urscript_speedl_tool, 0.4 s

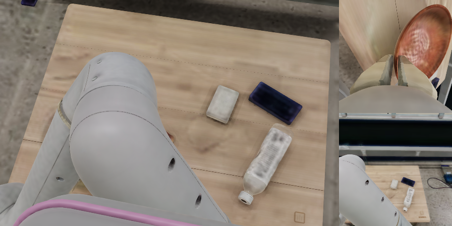R -224 986 285, 24 81 53, 33 -59 74, 9. Camera 1068, 0 91 41, 100 0 0

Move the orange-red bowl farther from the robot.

speedl(in_tool([0.118, 0.118, 0.082, 0.00, 0.00, 0.00]), a=5)
rq_move(255)
